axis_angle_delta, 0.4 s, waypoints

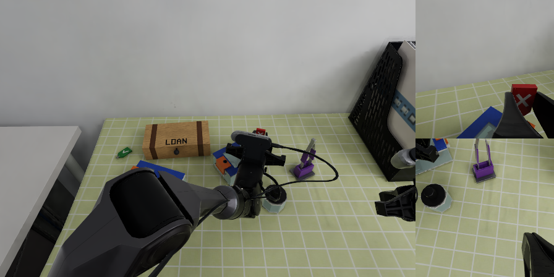R 222 -278 165, 56 6 -82, 11 -99 0, 0. L 441 -83 101, 94 -32 -11, -32 -95 1, 23. Camera 13 42 567, 67 2 -74, 0 -100 -3

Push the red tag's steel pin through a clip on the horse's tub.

right position: 0.0 0.0 0.0
left position: 0.0 0.1 -0.5; rotation: 0.58 0.75 -0.33 0.4; gripper: 1.2
